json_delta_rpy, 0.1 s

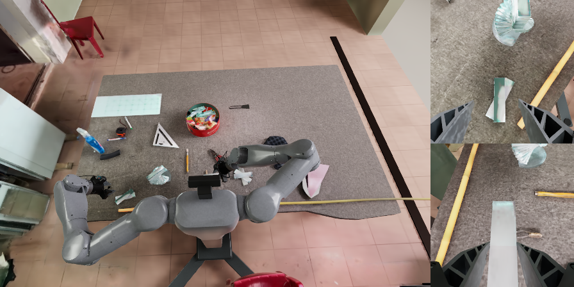R 274 -31 141, -4 57 -82, 100 8 0, 30. L 213 534 181, 28 -32 -90, -77 -63 -1, 50. Camera -194 -40 1360, 49 0 -87, -5 -100 -2

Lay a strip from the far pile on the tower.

{"right": {"position": {"x": 3.4, "y": 27.6, "z": 4.1}, "rotation": {"roll": 0.0, "pitch": 0.0, "yaw": 1.5}, "grip": 0.00}}
